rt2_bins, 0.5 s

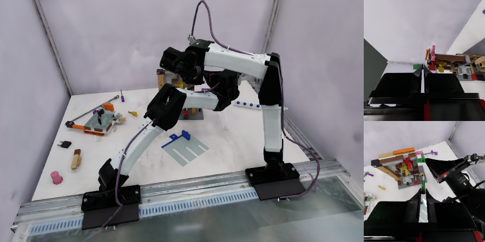R 313 -61 287, 83 -37 -41, -40 -92 1, 11. L 407 -129 265, 99 13 6, 7 -6 -100, 3. Camera -472 137 727, 76 -14 -63, -17 -98 0

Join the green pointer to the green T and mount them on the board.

0 128 128 128 128 128 128 255 129 128 127 128 128 127 255
